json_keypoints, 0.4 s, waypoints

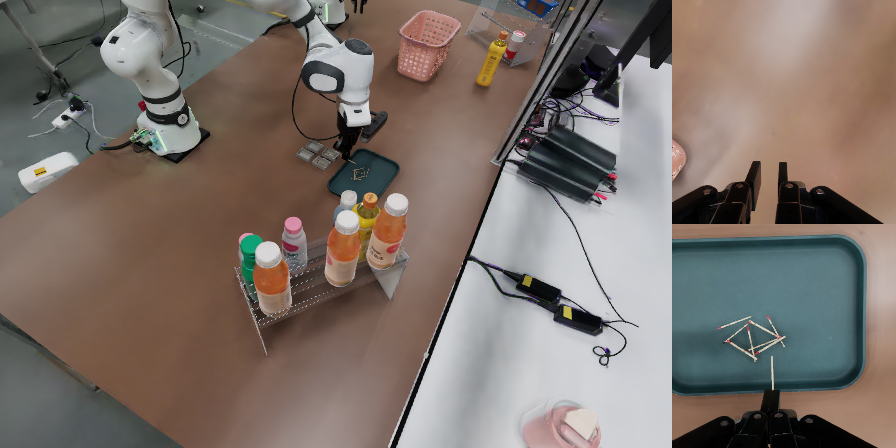R 542 -346 76, 0 -1 -100, -6 -100 1, 1. L 320 124 292, 4 -7 -100, -80 -60 1, 18. Camera 888 -1139 884, -24 54 -81, 87 49 6
{"right": {"points": [541.8, -345.7, 196.3, 542.2, -336.2, 76.2, 540.9, -356.6, 76.3]}, "left": {"points": [315.1, 132.3, 411.8, 304.3, 112.9, 292.3, 335.0, 135.7, 291.9]}}

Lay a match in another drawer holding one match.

{"right": {"points": [432.0, -307.4, 193.0, 418.0, -296.7, 73.9, 416.9, -316.7, 73.9]}, "left": {"points": [315.0, 132.4, 411.6, 304.4, 113.2, 292.2, 334.7, 135.7, 291.8]}}
